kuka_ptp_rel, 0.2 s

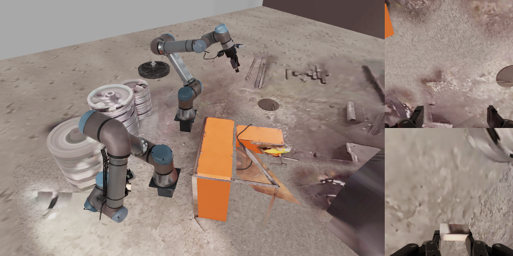R joints 159 -123 -126 131 -84 59, -207 -412 119, 7 47 -88, -22 87 44, 38. L joints 72 -127 113 -103 -82 -15, 372 375 565, 48 -1 -88, 2 100 0, 87. Camera 323 -1161 1316, -14 74 -65, 98 18 0

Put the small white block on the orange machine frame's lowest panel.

R: PTP_REL {A1 -6.22, A2 -2.52, A3 -1.83, A4 4.40, A5 6.13, A6 -6.31}
R: GRIP(0.2)
